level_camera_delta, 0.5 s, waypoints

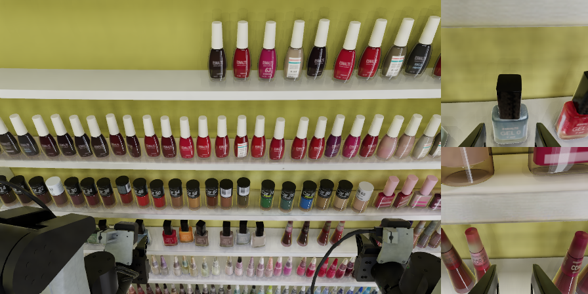R 307 560 376, 0 24 97, 100 1 0, 26. L -198 590 390, 8 27 96, 100 1 -8, 36. Camera 503, -1 63 78, 100 1 0

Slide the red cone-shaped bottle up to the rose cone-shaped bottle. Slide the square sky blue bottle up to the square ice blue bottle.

R478510496499503501499 L500500502500498499501
